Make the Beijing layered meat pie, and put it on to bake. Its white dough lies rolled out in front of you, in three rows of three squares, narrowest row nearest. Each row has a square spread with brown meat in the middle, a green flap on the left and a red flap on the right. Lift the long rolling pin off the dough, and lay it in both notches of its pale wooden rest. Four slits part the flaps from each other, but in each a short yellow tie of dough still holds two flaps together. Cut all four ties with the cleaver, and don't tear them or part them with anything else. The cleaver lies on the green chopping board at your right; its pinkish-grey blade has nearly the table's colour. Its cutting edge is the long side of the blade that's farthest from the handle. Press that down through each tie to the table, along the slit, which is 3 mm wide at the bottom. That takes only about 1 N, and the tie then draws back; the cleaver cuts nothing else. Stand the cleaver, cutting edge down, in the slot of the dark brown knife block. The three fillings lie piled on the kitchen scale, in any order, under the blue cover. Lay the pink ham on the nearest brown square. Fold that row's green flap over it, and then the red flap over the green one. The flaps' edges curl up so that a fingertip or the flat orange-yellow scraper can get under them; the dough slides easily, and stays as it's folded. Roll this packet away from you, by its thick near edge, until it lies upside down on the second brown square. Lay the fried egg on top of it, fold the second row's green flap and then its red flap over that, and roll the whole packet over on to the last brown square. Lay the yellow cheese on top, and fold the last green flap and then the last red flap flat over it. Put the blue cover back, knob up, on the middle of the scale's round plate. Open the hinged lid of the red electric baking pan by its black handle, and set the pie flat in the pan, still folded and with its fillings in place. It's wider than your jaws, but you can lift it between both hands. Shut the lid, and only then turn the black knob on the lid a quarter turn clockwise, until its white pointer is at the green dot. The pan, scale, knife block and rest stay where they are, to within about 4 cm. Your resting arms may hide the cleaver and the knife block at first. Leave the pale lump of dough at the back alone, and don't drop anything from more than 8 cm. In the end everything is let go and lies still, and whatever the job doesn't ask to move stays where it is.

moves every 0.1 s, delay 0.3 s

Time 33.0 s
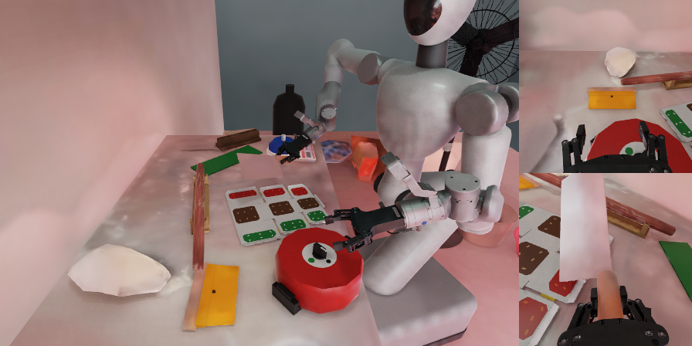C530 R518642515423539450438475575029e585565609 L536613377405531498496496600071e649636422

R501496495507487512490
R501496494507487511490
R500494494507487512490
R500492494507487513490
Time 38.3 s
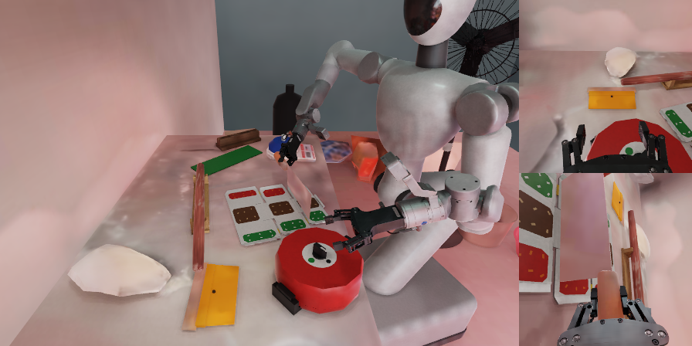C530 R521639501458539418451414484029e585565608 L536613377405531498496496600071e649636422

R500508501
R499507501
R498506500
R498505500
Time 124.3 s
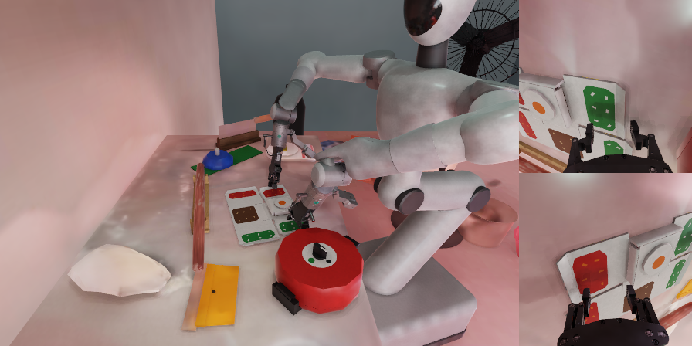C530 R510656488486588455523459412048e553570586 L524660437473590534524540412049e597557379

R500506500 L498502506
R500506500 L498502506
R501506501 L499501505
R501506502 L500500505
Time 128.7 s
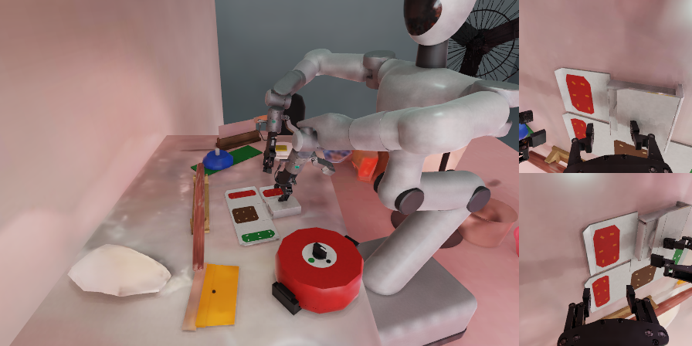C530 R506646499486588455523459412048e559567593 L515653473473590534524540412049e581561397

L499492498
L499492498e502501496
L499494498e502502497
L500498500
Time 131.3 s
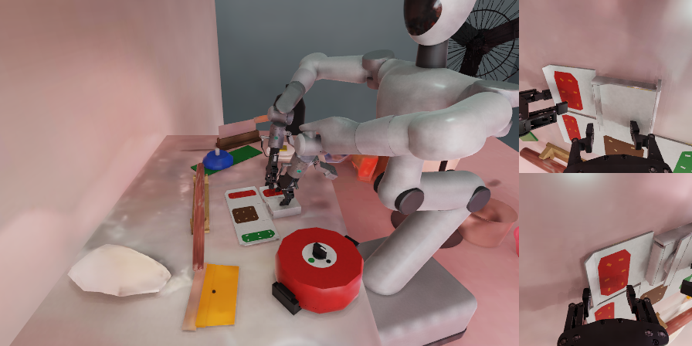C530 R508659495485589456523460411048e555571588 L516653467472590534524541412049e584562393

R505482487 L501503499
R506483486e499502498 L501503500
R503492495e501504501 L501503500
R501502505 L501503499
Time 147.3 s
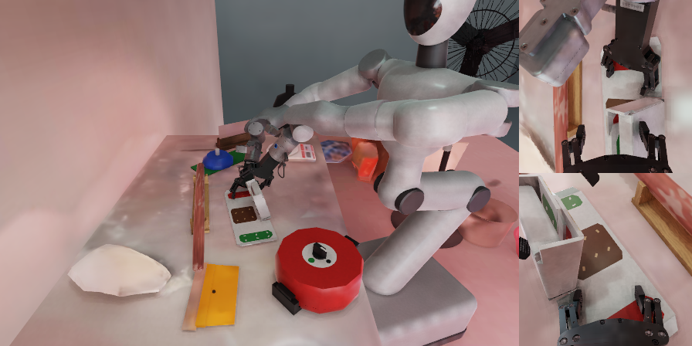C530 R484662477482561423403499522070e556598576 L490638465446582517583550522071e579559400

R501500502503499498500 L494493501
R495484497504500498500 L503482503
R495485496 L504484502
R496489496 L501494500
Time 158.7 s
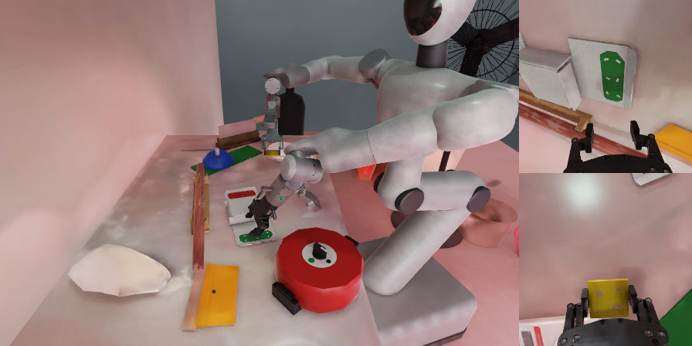C530 R511645534499597474400501508052e572574602 L492647424454585527522540411049e589555387

R488498464499501501490
R488498465e477500478
R488499466e476496477
R486498467501501500490
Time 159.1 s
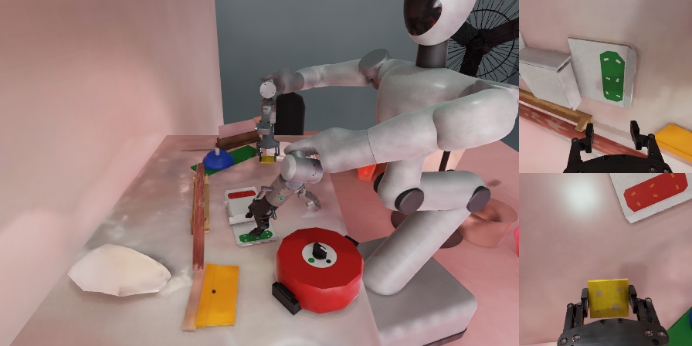C530 R506645519499597474400501509052e562580593 L492647424454585527522540411049e589555387

R487498465
R487498465
R488499466500501501490
R488499466e482492472
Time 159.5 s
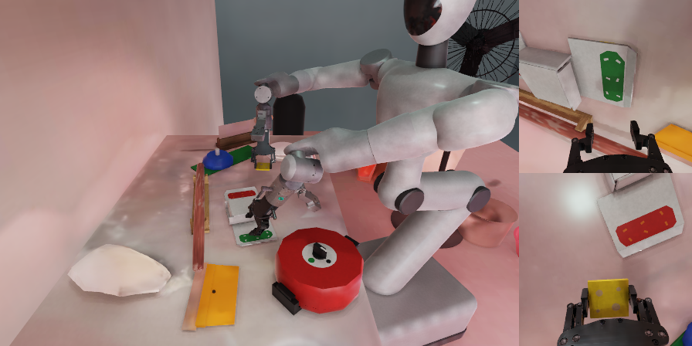C530 R502645505499597474401501511052e554581583 L492647424454585527522540411049e589555387

R488499466500501500490e482489471
R485497468
R487498466
R487499466500501500490
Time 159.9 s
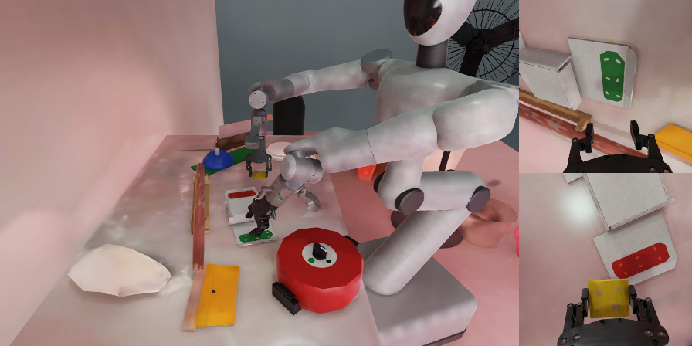C530 R497646491498596474401502512052e546581571 L492647424454585527522540411049e589555387

R488499467500502500490
R488500467
R488502467e492491464
R489502470e494490466
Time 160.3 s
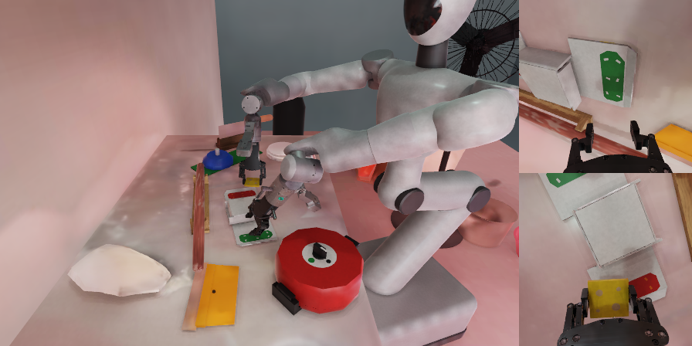C530 R492645477498596474401502513052e541580558 L492647424454585527522540411049e589555387

R489504478
R492507482501501501490
R494507486
R496506489
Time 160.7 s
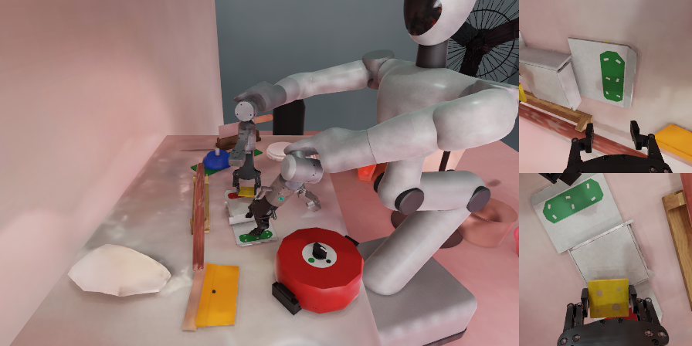C530 R488647464498596474401502514052e538578544 L492647424454585527522540411049e589555387

R496506492
R498504495
R499504497
R499505498e499496496
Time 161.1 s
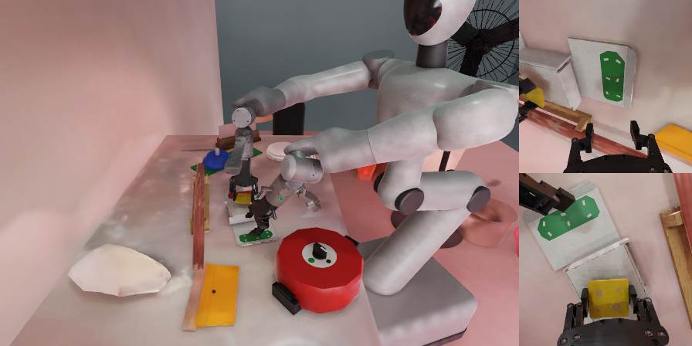C530 R486649458497597474401501515052e538579536 L492647424454585527522540411049e589555387

R499506498e500496496
R496504499
R498504497
R499504498
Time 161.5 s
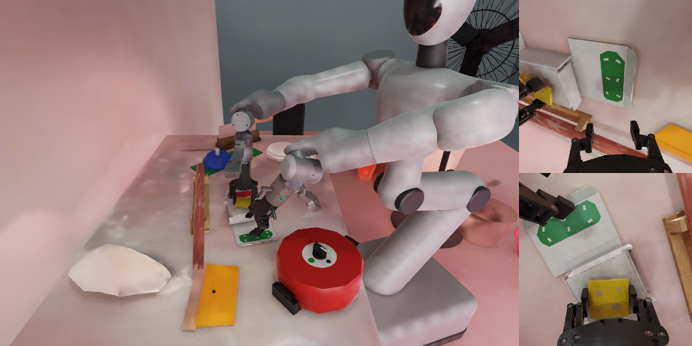C530 R486651457498597474401501515052e538579534 L492647424454585527522540411049e589555387

R500503499500500500514
R499501500500500500513
R500500500500500500510
hold
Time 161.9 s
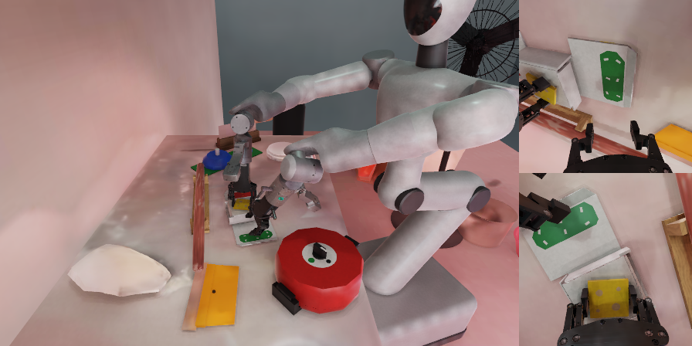C530 R485653456497597474401501515053e539579532 L492647424454585527522540411049e589555387

hold
hold
hold
hold
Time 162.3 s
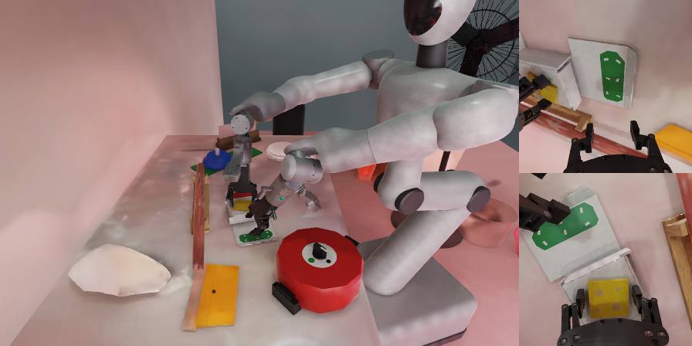C530 R485653456497597474401501515063e538578532 L492647424454585527522540411049e589555387

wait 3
R498486505500497501500
R497472510501494503500
R494478513501489507500
R495492512501484509500
R497500514502483509500
R497499513502483509500
R497499513502483509500
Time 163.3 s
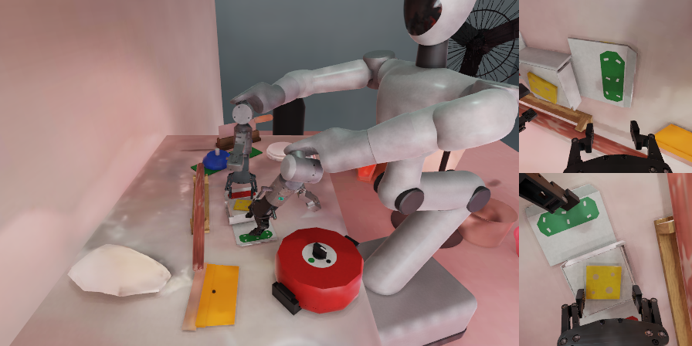C530 R484646459494596474400495503063e537574538 L492647424454585527522540411049e589555387

R497499513502483509500
R497499513502483509500
R497499513502483509500
R497500513502483509500
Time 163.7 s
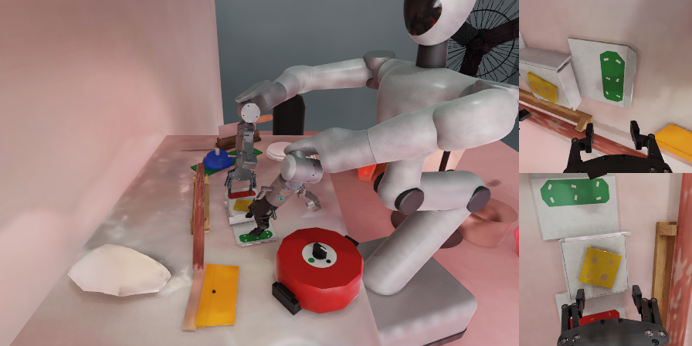C530 R483646465488596474404482477063e537572545 L492647424454585527522540411049e589555387

R497500513502483509500
R497499513502483509500
R497499512502483509500
R497500512502483509500
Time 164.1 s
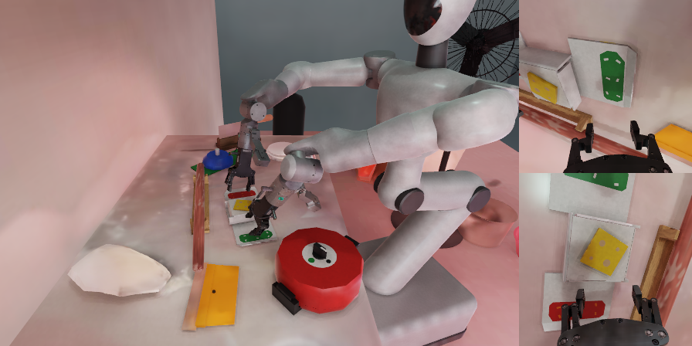C530 R481646470482594473416470454063e538571553 L492647424454585527522540411049e589555387

R497500513502483509500
R497499514502483509500
R497499513502483509500
R497500513502483509500
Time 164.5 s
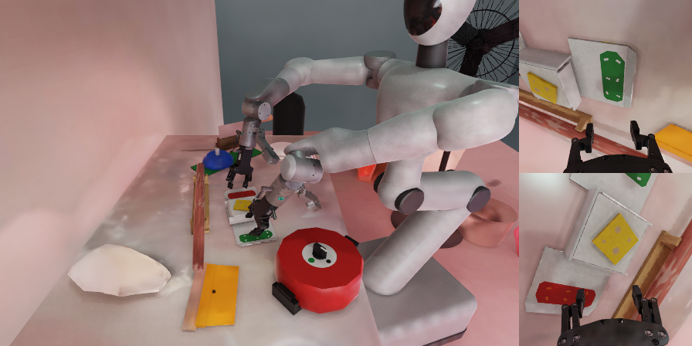C530 R480646474476592470435462434063e539569560 L492647424454585527522540411049e589555387

R497500513502483509500
R497500514502484509500
R497499515502484509500
R497500517502483509484
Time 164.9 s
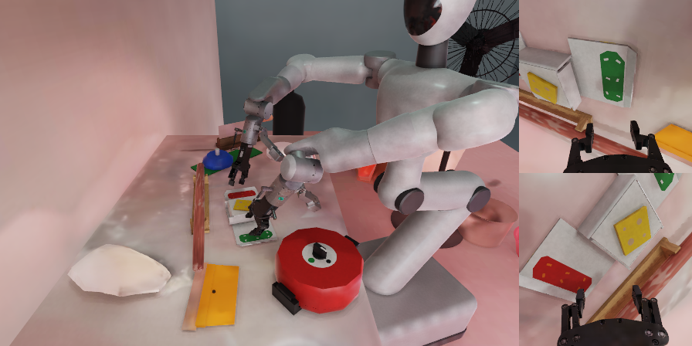C530 R478646479472589465460456419063e541567566 L492647424454585527522540411049e589555387

R496500518502483509484
R497500519503485508490
R497500517502487506500
R497500514501490505500
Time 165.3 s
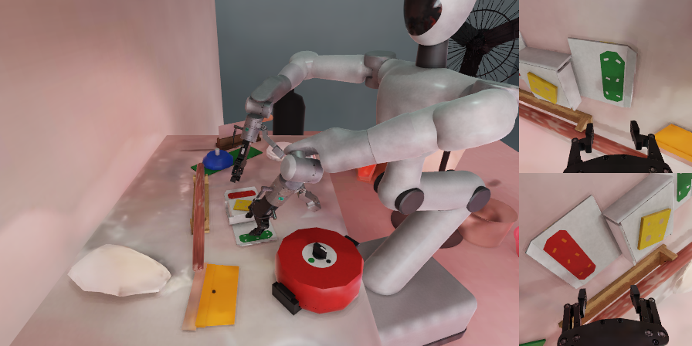C530 R477646485469586460488455412054e544566573 L492647424454585527522540411049e589555387

R497500509501496503500
R499500507501496502500
R499500506501494503500
R498501508501495503500e504504506
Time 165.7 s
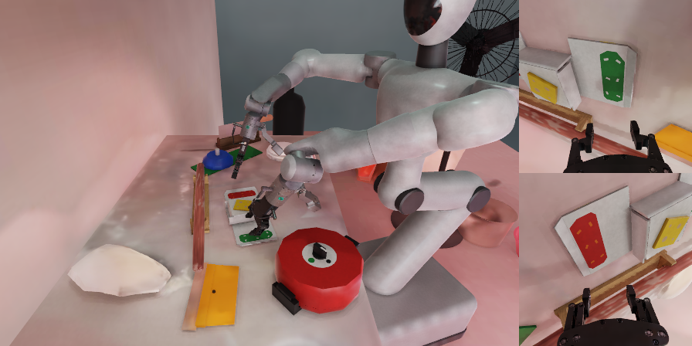C530 R476646491468584456506456410048e547565577 L492647424454585527522540411049e589555387

R498500507501495502500e503504505
R499501507500496502500
R498501507501496502500
R500501507501496502500
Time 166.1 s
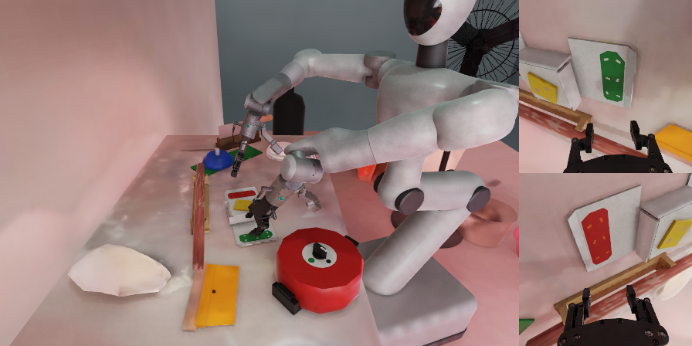C530 R475646493468583455515458411048e548566579 L492647424454585527522540411049e589555387

R500501504
R500501502
hold
hold
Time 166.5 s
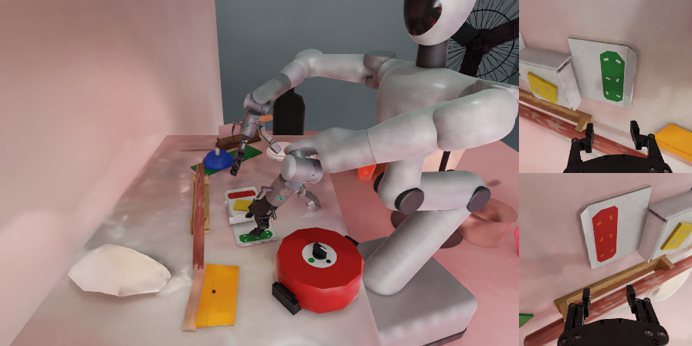C530 R474646495468583454521458412048e549566580 L492647424454585527522540411049e589555387

hold
R504510490 L502515499
R508518480 L505530499
R509517483 L506528499
R509518482 L503518500
R509521477 L499514501
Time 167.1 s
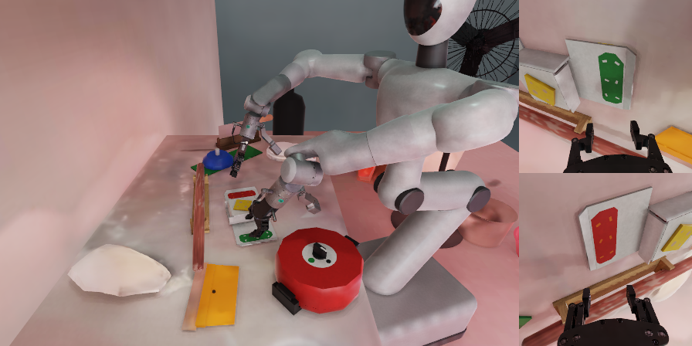C530 R475648493468582454521458412048e548567579 L492651424454584527521540411049e589557387

R508516483 L500510500e500511500
R503512495 L500507501e500509499
R499512501 L499505501
R501512500 L499505502
